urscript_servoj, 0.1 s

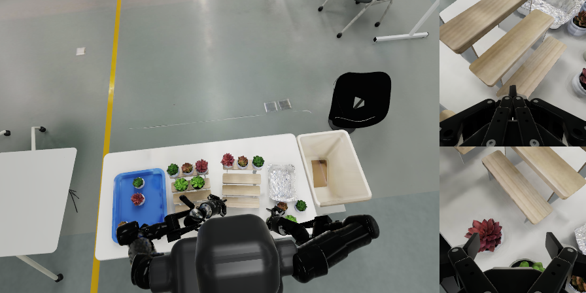R joints 32 -56 -17 115 -125 -5 -27, 197 -194 114, 40 44 -80, 76 -65 1, 88. L joints -27 11 -12 -98 -56 35 -28, 284 -13 103, 39 -55 -74, -81 -59 1, 0. Camera 24 4 1356, 41 0 -91, -4 -100 -1
servoj([0.5577, -0.9791, -0.3001, 2.0101, -2.1819, -0.0847, -0.4716]) # right
rq_move(1) # right
servoj([-0.4737, 0.1840, -0.2163, -1.7148, -0.9691, 0.6050, -0.4840]) # left
rq_move(255) # left

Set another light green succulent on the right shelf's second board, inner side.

servoj([0.5326, -1.1118, -0.3103, 2.0274, -2.1349, -0.1030, -0.4229]) # right
rq_move(0) # right
servoj([-0.5240, 0.1016, -0.1779, -1.6009, -0.9959, 0.6063, -0.4697]) # left
